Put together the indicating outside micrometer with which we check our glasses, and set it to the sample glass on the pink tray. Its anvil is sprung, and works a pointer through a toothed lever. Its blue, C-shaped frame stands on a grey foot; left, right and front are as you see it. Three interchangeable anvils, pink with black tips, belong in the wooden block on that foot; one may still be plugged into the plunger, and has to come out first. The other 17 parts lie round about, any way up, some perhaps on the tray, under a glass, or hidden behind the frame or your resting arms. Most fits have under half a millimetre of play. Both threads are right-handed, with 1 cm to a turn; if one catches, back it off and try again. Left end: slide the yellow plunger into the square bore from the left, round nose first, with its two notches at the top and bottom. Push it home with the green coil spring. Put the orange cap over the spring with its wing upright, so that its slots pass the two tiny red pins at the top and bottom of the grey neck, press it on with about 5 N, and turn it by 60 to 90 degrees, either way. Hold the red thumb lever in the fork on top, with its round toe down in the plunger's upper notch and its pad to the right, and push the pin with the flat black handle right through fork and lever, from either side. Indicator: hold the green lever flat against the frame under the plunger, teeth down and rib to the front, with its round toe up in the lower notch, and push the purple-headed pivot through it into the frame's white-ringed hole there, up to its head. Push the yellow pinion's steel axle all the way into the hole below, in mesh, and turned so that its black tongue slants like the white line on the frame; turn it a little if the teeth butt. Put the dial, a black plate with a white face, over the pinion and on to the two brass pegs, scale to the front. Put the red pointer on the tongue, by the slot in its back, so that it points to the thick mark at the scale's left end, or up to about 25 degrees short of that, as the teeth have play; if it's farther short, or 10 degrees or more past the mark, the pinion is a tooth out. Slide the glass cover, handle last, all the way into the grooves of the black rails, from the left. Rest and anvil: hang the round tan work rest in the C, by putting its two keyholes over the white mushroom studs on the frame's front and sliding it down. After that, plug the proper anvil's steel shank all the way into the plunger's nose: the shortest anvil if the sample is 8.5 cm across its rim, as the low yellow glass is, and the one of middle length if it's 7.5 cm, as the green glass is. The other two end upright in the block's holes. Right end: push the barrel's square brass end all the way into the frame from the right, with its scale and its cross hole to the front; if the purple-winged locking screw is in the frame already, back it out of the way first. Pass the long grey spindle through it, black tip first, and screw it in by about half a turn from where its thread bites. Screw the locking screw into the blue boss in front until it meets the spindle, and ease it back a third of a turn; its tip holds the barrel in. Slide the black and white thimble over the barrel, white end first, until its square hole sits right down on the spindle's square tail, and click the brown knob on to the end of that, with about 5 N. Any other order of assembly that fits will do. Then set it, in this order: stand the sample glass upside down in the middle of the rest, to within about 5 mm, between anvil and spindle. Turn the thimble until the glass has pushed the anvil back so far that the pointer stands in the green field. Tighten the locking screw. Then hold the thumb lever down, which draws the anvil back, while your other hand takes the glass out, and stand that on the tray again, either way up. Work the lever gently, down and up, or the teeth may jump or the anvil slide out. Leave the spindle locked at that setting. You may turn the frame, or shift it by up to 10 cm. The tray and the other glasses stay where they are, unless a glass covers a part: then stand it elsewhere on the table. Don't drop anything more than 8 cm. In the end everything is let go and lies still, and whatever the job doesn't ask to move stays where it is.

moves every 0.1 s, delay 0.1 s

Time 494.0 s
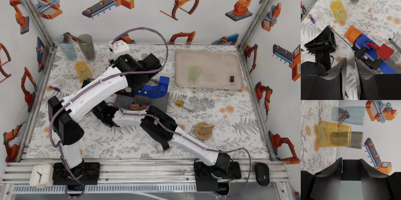C560 R428714395434506575494400503030 L473669377449546573584509553015

R502496500
R502496500
R501496500
R501497500
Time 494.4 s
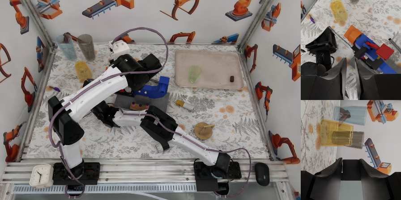C560 R428715395434507575491400502030 L473669377449546573584509553015

R501499501
R501501501
hold
hold
